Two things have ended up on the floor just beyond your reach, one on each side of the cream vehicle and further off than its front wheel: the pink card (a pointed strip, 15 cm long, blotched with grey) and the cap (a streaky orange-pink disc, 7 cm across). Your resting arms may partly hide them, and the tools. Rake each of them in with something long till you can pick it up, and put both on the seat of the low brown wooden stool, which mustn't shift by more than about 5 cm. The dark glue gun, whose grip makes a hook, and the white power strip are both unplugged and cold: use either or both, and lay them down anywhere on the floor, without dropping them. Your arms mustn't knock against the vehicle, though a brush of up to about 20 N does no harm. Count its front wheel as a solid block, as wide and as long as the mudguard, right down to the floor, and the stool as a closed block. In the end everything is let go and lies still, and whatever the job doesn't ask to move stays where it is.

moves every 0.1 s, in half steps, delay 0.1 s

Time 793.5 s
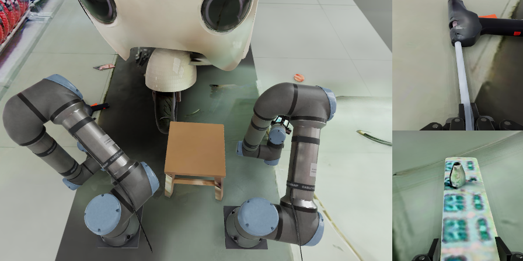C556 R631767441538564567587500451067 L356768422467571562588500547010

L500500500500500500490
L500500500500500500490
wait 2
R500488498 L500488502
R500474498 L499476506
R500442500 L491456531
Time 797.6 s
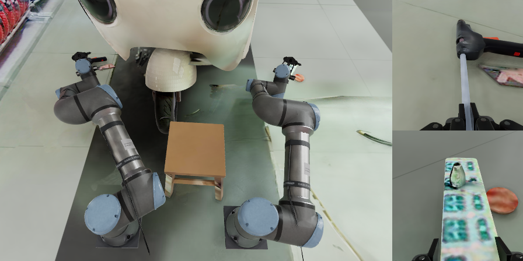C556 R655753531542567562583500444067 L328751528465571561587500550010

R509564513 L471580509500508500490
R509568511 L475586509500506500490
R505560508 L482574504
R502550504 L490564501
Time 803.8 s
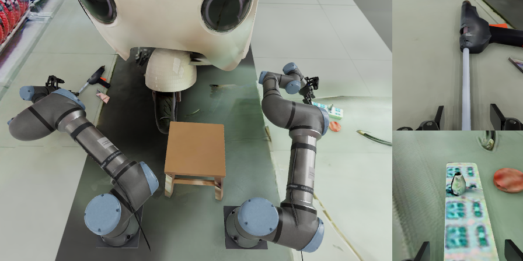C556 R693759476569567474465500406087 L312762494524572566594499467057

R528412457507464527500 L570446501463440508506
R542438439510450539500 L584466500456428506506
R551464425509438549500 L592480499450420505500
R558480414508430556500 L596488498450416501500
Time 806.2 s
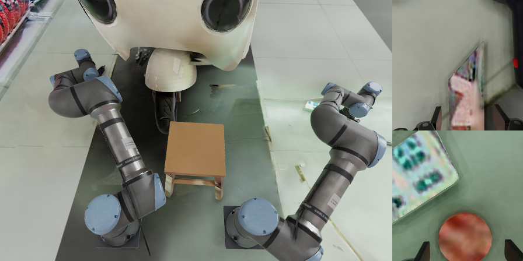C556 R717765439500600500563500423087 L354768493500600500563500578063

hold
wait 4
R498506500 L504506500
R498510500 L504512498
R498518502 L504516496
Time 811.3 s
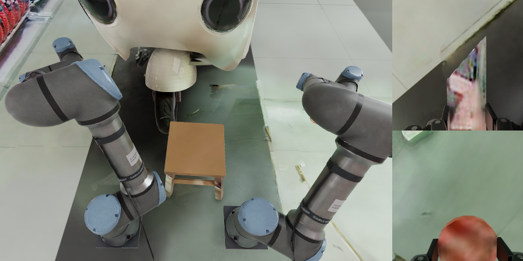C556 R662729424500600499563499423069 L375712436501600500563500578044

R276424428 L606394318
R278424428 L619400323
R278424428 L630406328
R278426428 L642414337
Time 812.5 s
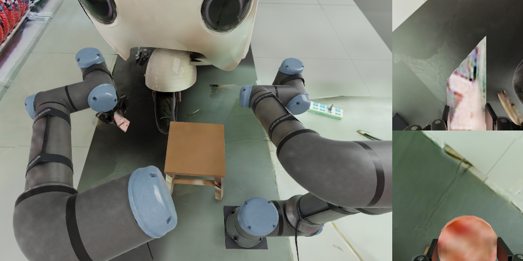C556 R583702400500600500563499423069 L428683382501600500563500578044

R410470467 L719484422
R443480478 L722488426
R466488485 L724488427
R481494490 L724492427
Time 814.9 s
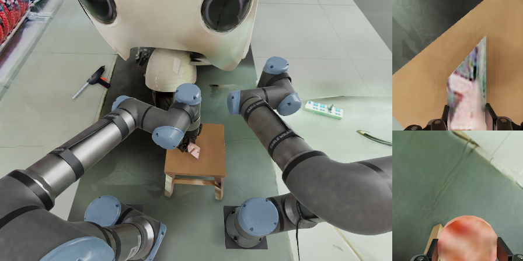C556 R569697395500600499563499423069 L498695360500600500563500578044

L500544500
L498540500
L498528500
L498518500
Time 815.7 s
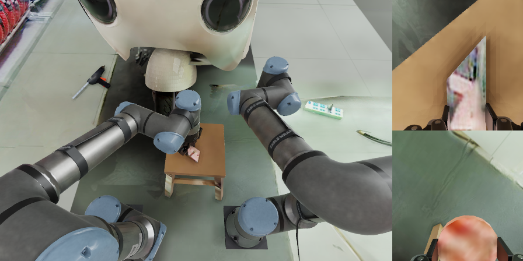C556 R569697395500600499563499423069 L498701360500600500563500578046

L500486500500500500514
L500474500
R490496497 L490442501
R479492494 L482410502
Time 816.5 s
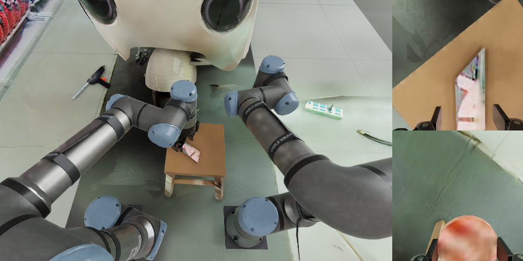C556 R565696395500600500563500423069 L494691360500600500563500578063

R325442443 L315424498
R311438439 L301432498
R307448437 L292440495
R305458435 L288442495
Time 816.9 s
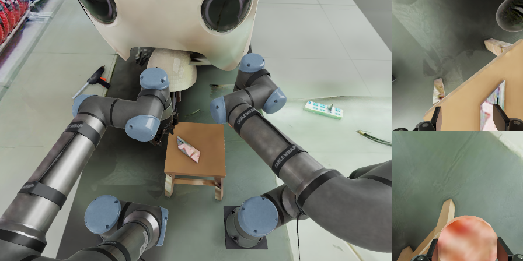C556 R547690389500600500563499423069 L475681361500600500563500578063

R323486441 L298446494
R342510448 L308448493
R381542460 L335452494
R417568472 L357458494
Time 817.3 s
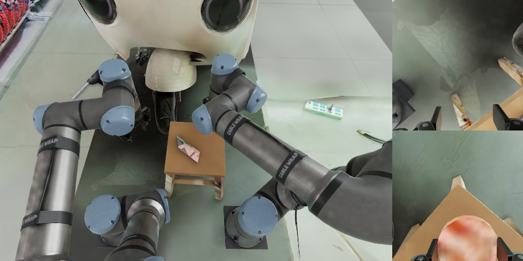C556 R522686382500600500563500423069 L448674361500600500563500578063

R452584481 L391468495
R475588488 L419476496
R489576491 L449484497
R495562494 L470488499
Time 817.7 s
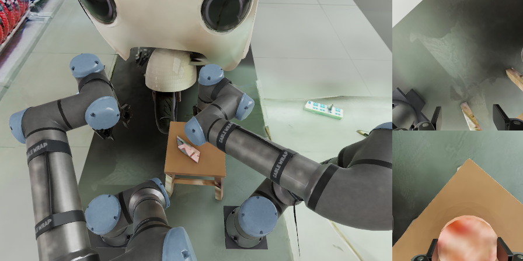C556 R514694379500600500563500423069 L433670360500600500563500578063

R499542494 L484492500
R500528496 L492494499
R500516496500500500519 L496494498
R500510496500500500519 L498496498
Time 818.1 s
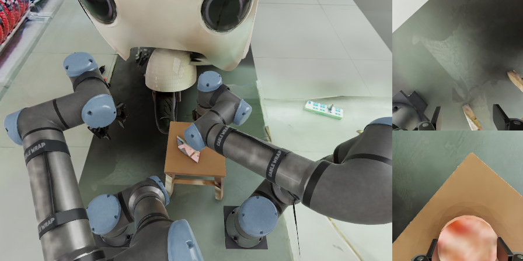C556 R514700379500600500563500423069 L431669360500600500563500578063

R500506498500500500519 L500496498
R502504498500500500519 L500496498
R502488498500500500518 L500496498
R502474498500500500505 L500496498
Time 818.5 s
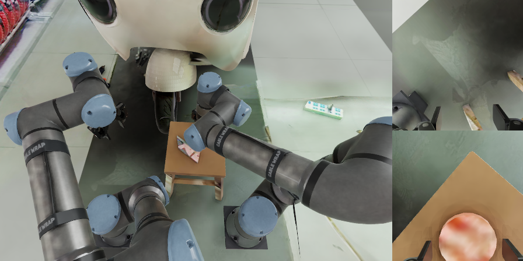C556 R514701379500600500563500423082 L430669360500600500563500578063

R510434497 L500496498
R516396498 L500496500
R530380499
R544374500
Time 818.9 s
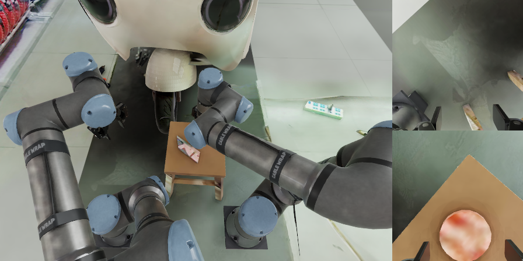C556 R515694379500600500563500423087 L430669360500600500563500578063

R546396499
R544420498
R532448497
R522470498
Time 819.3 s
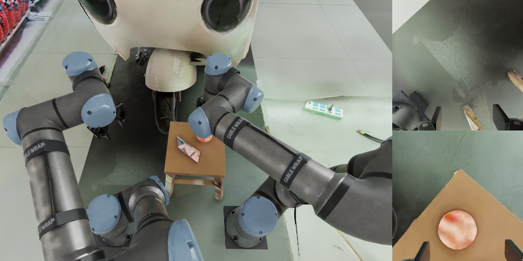C556 R519681379500600500563500423087 L430669360500600500563500578063

R512484499
R508492499
R504496500
hold
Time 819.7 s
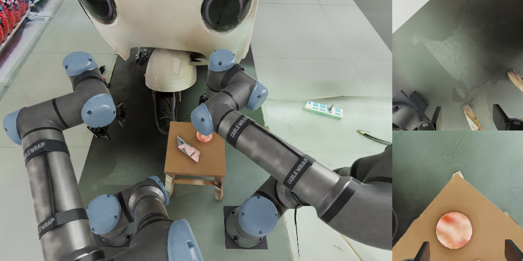C556 R521679379500600500563500423087 L430669360500600500563500578063

hold
hold
hold
hold
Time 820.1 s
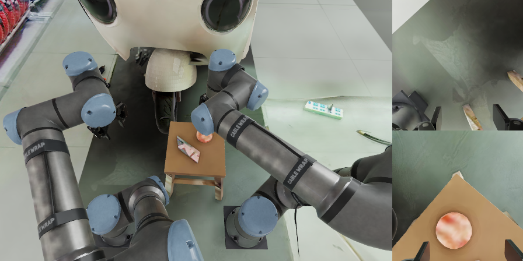C556 R521679379500600500563500423087 L430669360500600500563500578063

hold
hold
hold
hold
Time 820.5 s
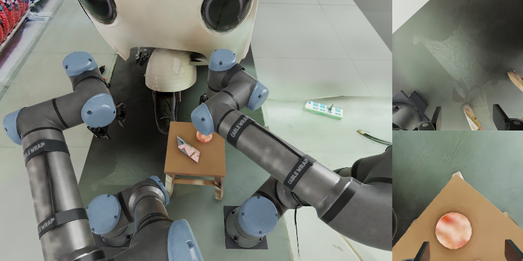C556 R522678379500600500563500423087 L430669360500600500563500578063

hold
hold
hold
hold
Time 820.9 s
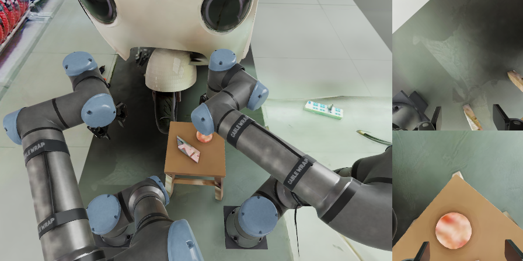C556 R522678379500600500563500423087 L430669360500600500563500578063

done
